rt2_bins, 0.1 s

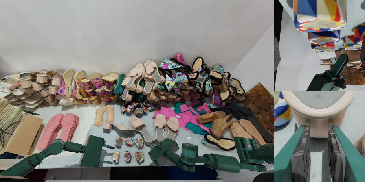R 262 -106 48, 50 35 -79, 57 -82 -1, 16. L 196 153 66, -6 -81 -59, 100 -6 -2, 72. Base. Camera 60 -1 836, 64 0 -77, 0 -100 0

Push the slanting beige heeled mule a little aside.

0 127 128 131 128 128 128 208 128 128 128 128 128 128 28 128 128 128
